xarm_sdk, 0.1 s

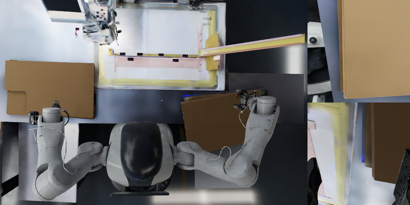R 298 -540 211, 22 13 -97, -97 -11 -24, 76. L 202 476 166, 5 29 -96, 100 -2 5, 120. Camera 268 -19 1421, 0 -4 -100, 1 -100 4
right.set_servo_cartesian([298.0, -540.4, 211.3, -166.3, 5.7, -81.9])
right.set_gripper_position(538)
left.set_servo_cartesian([202.3, 475.7, 166.3, 177.0, -16.9, 89.8])
left.set_gripper_position(843)

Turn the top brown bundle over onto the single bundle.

right.set_servo_cartesian([303.4, -534.0, 154.3, -169.6, 6.8, -79.9])
right.set_gripper_position(253)
left.set_servo_cartesian([202.2, 475.6, 166.3, 177.0, -16.9, 89.8])
left.set_gripper_position(845)
